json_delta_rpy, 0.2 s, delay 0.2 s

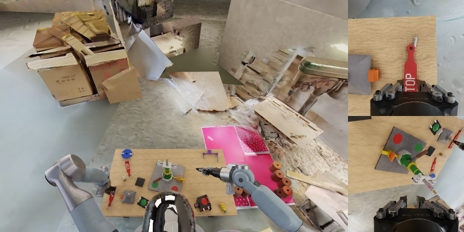R 406 -174 701, 48 57 -67, -30 82 49, 21. L 376 411 365, 0 1 -100, 6 100 1, 27. Camera -59 1 1676, 68 -3 -74, -1 -100 2

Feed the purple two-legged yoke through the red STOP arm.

{"left": {"position": {"x": 0.1, "y": -4.6, "z": 18.1}, "rotation": {"roll": -5.2, "pitch": -1.5, "yaw": 4.8}, "grip": 0.09}}
